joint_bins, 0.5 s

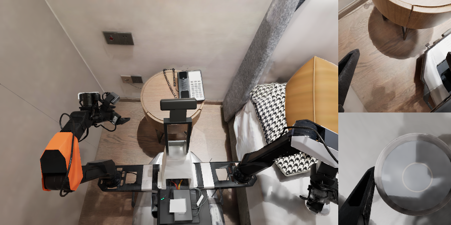R joints -126 103 -31 -7 6 10, -172 -588 179, -37 -41 -83, -75 67 0, 79. L joints 0 63 -49 30 -24 32, 245 266 289, 49 -41 -77, -64 -77 0, 101. Camera -133 28 992, 47 0 -88, -3 -100 -2

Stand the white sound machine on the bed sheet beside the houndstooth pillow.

129 132 134 118 128 129 95 128 128 128 128 128 128 255
